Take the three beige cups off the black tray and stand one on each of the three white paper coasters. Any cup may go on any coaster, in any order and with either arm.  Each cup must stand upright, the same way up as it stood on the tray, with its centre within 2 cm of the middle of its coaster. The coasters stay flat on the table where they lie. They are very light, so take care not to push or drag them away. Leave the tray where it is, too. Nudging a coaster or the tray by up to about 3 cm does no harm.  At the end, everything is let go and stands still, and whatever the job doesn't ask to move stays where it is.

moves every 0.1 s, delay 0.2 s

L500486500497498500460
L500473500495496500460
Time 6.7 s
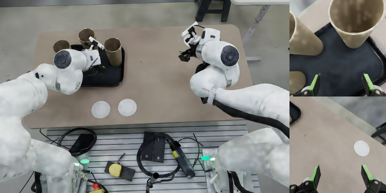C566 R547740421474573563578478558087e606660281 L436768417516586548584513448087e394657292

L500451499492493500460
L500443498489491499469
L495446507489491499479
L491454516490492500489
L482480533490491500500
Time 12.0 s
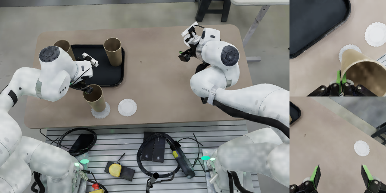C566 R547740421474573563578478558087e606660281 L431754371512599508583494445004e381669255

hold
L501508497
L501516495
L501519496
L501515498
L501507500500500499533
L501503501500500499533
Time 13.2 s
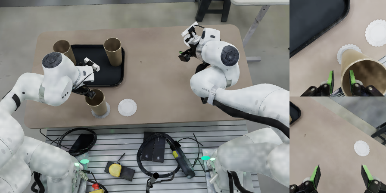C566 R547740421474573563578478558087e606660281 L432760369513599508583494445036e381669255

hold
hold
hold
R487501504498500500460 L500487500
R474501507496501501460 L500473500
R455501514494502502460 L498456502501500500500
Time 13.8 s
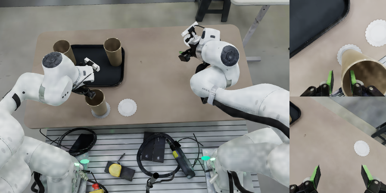C566 R547740421474574562578478558086e605660283 L432760369513599508583494444037e381669255

R448501518493503501469 L495450504501501501500
R441502519491502501479 L486464522502503501507
R441502519491503501488 L479479537503504501507
R442501519492503502500 L474496551504504500506
R442502519492503501500 L475498554505505500500
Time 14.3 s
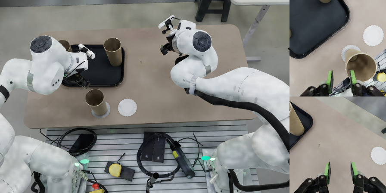C566 R521742427474580553581488558045e594658299 L429740376513599511581496442041e381669255

R442501519491502501500 L473501554505506500500
R442500520491502501500 L473504555504506500500
R441501519492503502500 L474505554504505500500
R441502518492503502500 L475505554505505500500
R449501517493502501500 L478505545505504500500
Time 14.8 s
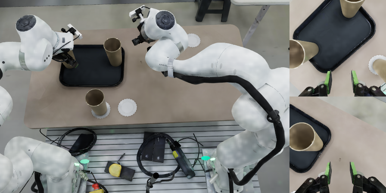C566 R489743435473587541583500556044e584662323 L413741404514597518575502434044e384660274

R456499515494502500500 L482505539504504500500
R470499511497501500500 L489503527502503499500
R477499508 L492502520
R492499505 L497500509
R498499502 L500499502
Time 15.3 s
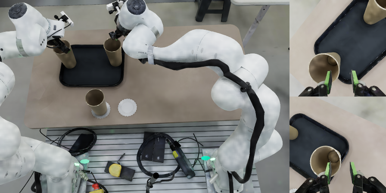C566 R466744440472590532584507553044e573673341 L403744424515596524571507430044e387657291

L502499499
L501499498
L501499498
L501499498
hold
hold
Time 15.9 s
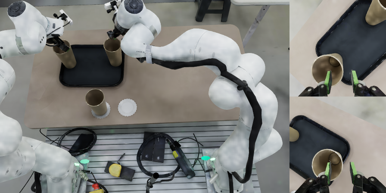C566 R464744441473590533585507553044e572674343 L402744426515596524571506430044e387657294

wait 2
R500512500 L499512501
R499524501 L498524501
R498533502 L498534503
R497533503 L498534503
R499525502500500500460 L499526503501500500460
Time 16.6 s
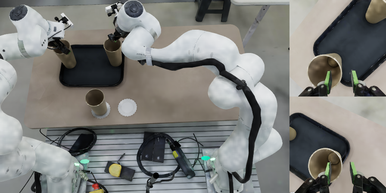C566 R465751441473591532585506553044e572675343 L402751425515596523571506429044e388657295

R499518501500500500460 L499519502501500500460
R499507501501500500460 L500509502500500500460
R499502500501500501469 L500503502500500500469
R499500500500500501479 L500500502500500500479
R500500500500500500488 L500500502500500500490
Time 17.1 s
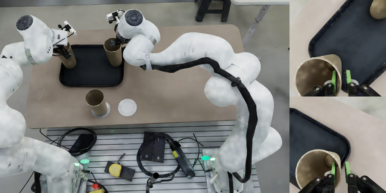C566 R464761442473591533585506553017e570677346 L401761426515596524571506429016e389657299

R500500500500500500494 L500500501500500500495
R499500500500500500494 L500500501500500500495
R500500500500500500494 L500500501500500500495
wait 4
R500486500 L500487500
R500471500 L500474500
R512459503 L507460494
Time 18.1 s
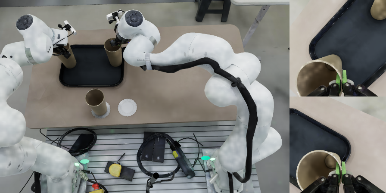C566 R464760442473590533585506553006e571677345 L401760426515596524571506429005e389657299

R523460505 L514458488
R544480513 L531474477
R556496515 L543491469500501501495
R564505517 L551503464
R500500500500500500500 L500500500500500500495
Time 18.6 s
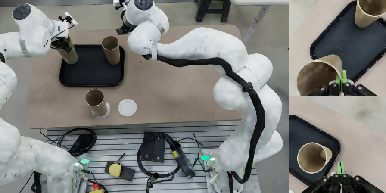C566 R481745448474591533585505552000e576671341 L414745419516596523569506428005e387657290

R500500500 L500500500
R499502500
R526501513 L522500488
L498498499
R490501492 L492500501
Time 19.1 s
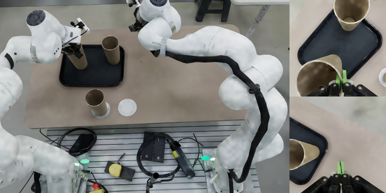C566 R489745451475591534586505552000e580669339 L422745415516596522569505428005e387657286

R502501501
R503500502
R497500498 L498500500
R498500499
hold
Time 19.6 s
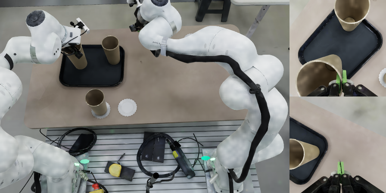C566 R488745450474591533585505552000e581669339 L421745415516596523569505428005e387658286

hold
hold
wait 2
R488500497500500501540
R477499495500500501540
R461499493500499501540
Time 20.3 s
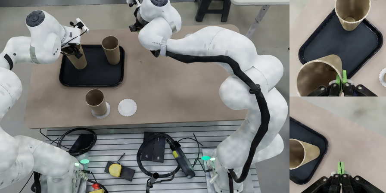C566 R488745450474591533585506552002e580670339 L420745415516596523569505428005e387658286

R456498493500500500532
R458498494500500500523
R464498495500500500514
R476498498500500500505
R482499498
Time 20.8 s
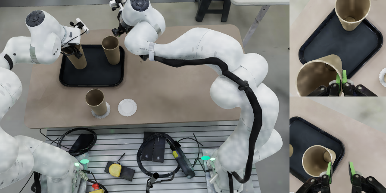C566 R468744445472590533584507553041e573674343 L420745415516596523569505428005e387658286

R492499499
R498500501
R502500502
hold
hold
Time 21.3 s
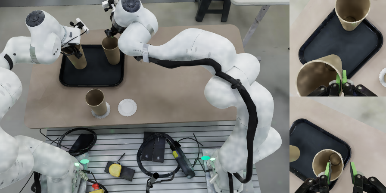C566 R461744444472590533584507553044e569677345 L420745415516596523569506428005e387658286

hold
R500512500
R499523500
R499533501
R500533502
R500524501500500500460
R500517501500500500460
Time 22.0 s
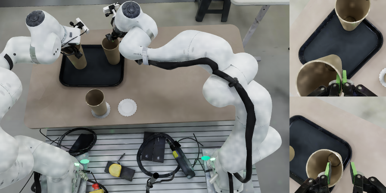C566 R461754444472590533584507553044e568679346 L420745415516596523569506428005e387658286

R500507500500501500460
R500502500501501501469
R500500500501500500478
R502500500500500500488
R502500500500500500494
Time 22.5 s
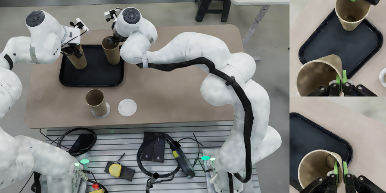C566 R461760444472590533584507553010e567680348 L420745415516596523569506428005e387658286

R502500500500500500494
R501500499500500500494
hold
hold
hold
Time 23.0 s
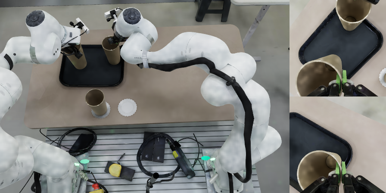C566 R461760444472590533584507553007e568679347 L420745415516596523569506428005e387658285

R500486500 L509500495
R500471500 L517500491
R513459503 L530500483
R525459506 L535500479501501500495
R546478513 L540500474
R558496515 L540500472
R564506516 L539500470
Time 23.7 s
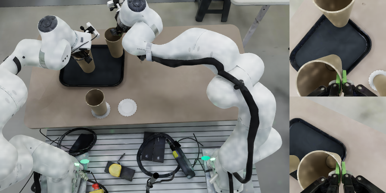C566 R472743448472590533585507553007e574674343 L436745407516596523569506428005e387658281

R562502516 L539500468
R560499514 L536500466
R561500515 L535501465
R561502516 L533501463
R561502516 L532501461500501500495
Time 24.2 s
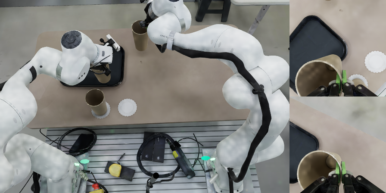C566 R503745457472590533585507553007e584668338 L455745392516596524569507428005e386660275

R561501516 L530501459
R561500516 L529502459
R561501516 L528505462
R561501516 L526507465
R560503516 L520511472
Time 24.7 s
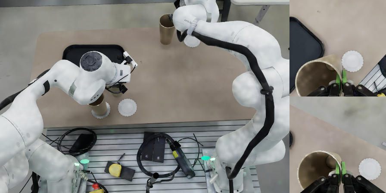C566 R537746468472590534585507553007e592666336 L472747372516596524568507427005e384662268

R560505517 L516514478
R551510516 L509515488
R542513514 L506514494
R522515509 L503507499
R511515505 L502502500
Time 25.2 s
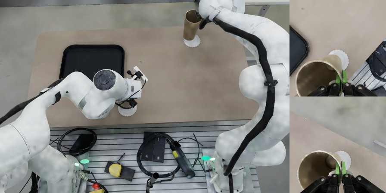C566 R570751477472590533585507553007e599667340 L480754361515596524568507427005e385662267

R501508503 L502499499
R500502501 L501499499
R499498501
hold
hold
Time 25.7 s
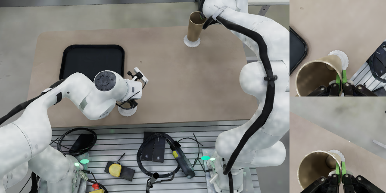C566 R573755479472590533585507553007e600669342 L481754361516596524568507427005e385662268

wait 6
R500506498 L502508497
R499513496 L502516495
R499515496 L503519496
R499512498 L502516499
R500505500500501500530 L501508500501500500532
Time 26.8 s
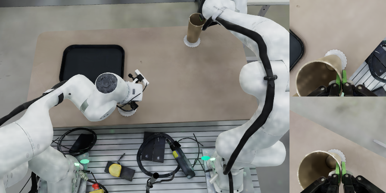C566 R573758478472590533584507553007e600669343 L481758359516596523568507427005e386662269

R500502500500501500530 L500503500501500500532
R500500500500500500528 L500500500501500500530
R500500500500500500519 L499500500501500500520
R501500500500500500510 L499501500501500500510
hold
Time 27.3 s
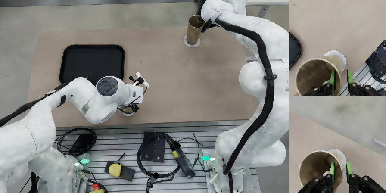C566 R572760477472590533585507553035e600669343 L482761359516596524568507427036e387661270

hold
hold
hold
R500485500 L500485501
R500470500 L500469500
R500455499500500499540 L499454499499500501540
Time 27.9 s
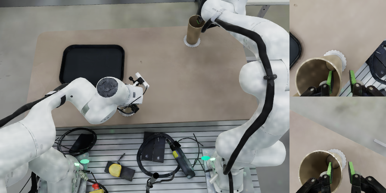C566 R573760478472590533585507553037e600669342 L482761359516596525568507427037e386662269

R501454498500500499540 L499452498499500501540
R501465500500501500540 L500463499499500500540
R501475500499500500538 L500474499499501500539
R500490500499500499530 L499490500499501500529
R500497500500500499521 L500497500499500500520
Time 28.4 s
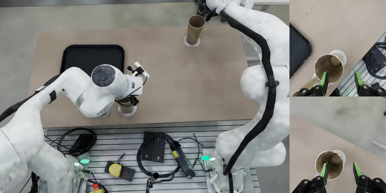C566 R573739477471590534585507553062e600666338 L482740359516596525568508427063e382664264

R500502501500501499512 L500501499500500500510
R501502501
hold
hold
hold
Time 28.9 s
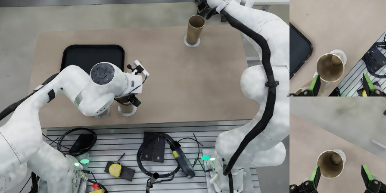C566 R573738477472590533585507553087e600666338 L482738359516596525568507427087e382664264

hold
hold
hold
hold
hold
hold
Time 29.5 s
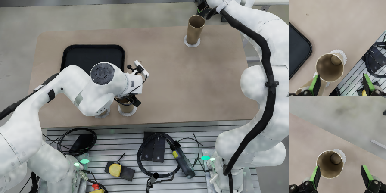C566 R573738478473590533585507552087e600666338 L482738359516596525568507427087e382664264

hold
hold
hold
hold
hold
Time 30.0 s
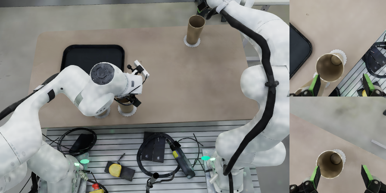C566 R573738478473590533585507552087e600666338 L482738359516596525568507427087e382664264

hold
hold
hold
hold
hold
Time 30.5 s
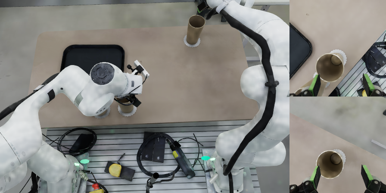C566 R573738478473590533585507552087e600666338 L482738359516596525568507427087e382664264

done
